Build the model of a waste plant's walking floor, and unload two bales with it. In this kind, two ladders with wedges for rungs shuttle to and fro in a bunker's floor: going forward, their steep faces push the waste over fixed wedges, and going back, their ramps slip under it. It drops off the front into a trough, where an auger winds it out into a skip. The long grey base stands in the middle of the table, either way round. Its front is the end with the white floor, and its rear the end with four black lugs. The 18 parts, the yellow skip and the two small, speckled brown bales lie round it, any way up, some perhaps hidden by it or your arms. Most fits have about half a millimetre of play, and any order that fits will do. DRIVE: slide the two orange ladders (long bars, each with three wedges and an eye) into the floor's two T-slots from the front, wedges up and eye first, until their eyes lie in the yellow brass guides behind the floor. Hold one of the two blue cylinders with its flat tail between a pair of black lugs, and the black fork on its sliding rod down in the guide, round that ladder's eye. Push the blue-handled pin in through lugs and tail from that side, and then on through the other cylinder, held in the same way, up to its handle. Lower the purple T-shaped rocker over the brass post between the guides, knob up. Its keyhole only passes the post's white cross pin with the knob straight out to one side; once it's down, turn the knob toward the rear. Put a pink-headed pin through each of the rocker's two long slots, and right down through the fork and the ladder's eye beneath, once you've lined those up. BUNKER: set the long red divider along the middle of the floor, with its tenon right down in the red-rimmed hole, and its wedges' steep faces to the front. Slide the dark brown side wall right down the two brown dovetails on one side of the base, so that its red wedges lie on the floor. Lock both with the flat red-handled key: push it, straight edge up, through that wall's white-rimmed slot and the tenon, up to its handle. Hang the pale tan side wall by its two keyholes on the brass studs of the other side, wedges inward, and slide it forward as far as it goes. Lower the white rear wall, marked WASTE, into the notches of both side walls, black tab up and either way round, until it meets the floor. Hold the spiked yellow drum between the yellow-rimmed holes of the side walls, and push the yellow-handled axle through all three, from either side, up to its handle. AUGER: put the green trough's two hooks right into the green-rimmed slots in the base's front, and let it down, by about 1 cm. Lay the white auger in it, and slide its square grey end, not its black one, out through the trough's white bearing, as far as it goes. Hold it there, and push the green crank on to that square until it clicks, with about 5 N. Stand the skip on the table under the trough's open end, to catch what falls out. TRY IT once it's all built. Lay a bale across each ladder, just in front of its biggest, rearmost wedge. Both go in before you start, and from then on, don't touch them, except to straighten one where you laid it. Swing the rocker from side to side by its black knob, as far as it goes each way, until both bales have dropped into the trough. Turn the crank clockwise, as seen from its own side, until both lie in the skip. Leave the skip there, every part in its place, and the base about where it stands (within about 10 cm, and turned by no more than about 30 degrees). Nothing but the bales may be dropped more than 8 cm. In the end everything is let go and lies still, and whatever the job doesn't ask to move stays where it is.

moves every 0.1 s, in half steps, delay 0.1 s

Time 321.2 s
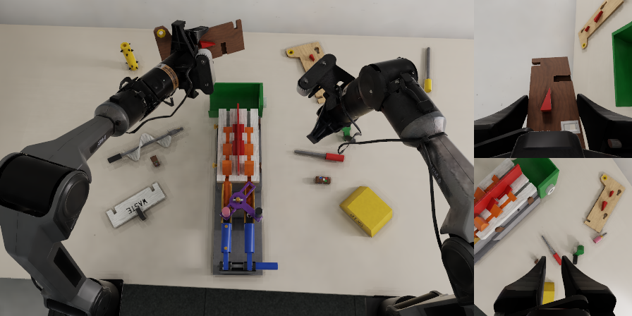C568 R541665342483595527569492572020 L482662386550532580505591460068

R469444522521460525500 L541480482533534520490
R467440524525462525500 L541482478533534520490
R467438524529464524500 L541482476535532520490
R467436528533466524500 L541482472535532518490
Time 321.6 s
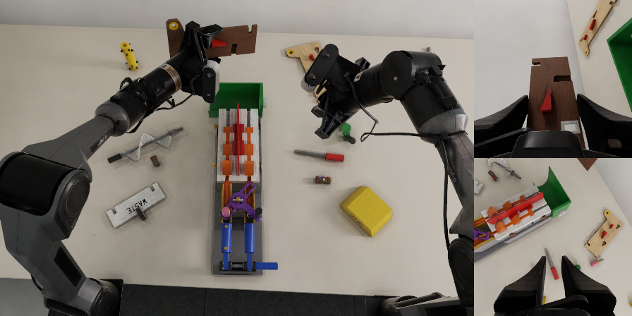C568 R536657344464588530552492585020 L488658383561525575489597478068

R468434532535468524500 L540484470535534516490
R468432540539472524500 L540488466535534516490
R466430544541476526500 L540490462535534516490
R461436554543480526500 L538490458535534516490
